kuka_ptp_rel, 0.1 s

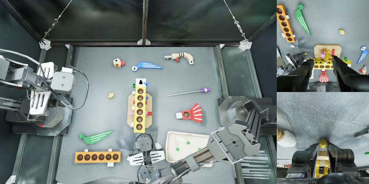R joints 30 46 -19 -37 83 122, -132 5 14, 64 9 -76, -16 99 -2, 12. L joints 0 -39 18 0 92 -1, 3 272 314, -1 -30 -95, 100 0 -1, 31. Camera -146 29 828, 32 1 -95, 1 -100 0

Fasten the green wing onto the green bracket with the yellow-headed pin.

R: PTP_REL {A1 0.02, A2 -0.47, A3 -0.15, A4 0.05, A5 0.46, A6 -0.36}
R: GRIP(0.0)
L: GRIP(31.7)
